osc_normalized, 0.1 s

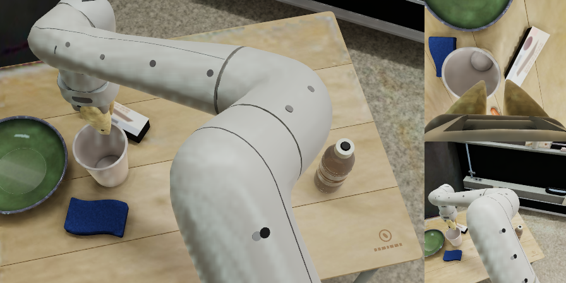R 610 266 148, -2 -1 -100, 100 -1 -2, 32. Camera 155 23 1071, 42 4 -91, 9 -100 0

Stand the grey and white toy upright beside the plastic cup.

[-0.005, -0.138, 0.046, -0.002, 0.000, 0.013, 0.10]
